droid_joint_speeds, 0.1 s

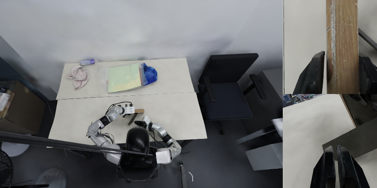R joints -31 -35 38 1 45 7 34, 266 31 56, 29 95 -14, 92 -32 -22, 2. L joints -78 63 -62 -6 -33 33 -40, 338 69 101, 32 -51 -80, -94 -7 -32, 28. Camera -120 -19 1192, 49 1 -87, 2 -100 0

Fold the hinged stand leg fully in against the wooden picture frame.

[-0.14, 0.31, 0.05, 0.23, -0.11, -0.05, -0.09, 0.98, -0.01, 0.09, 0.25, -0.05, -0.29, 0.10, 0.05, 1.00]
